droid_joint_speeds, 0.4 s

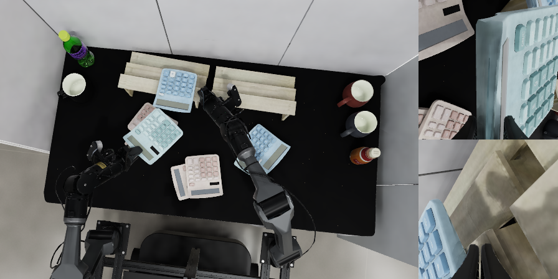R joints 28 122 -100 17 21 68, 514 10 131, 64 49 -59, -48 -35 -81, 0. L joints 1 64 -57 -42 56 -31, 289 196 226, 52 -53 -66, 51 -42 75, 13. Camera 192 -39 1394, 13 1 -99, 7 -100 0

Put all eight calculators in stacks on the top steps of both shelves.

[0.00, 0.00, 0.00, 0.00, 0.00, 0.00, 1.00, 0.05, 0.23, -0.17, 0.12, -0.28, -0.24, 1.00]
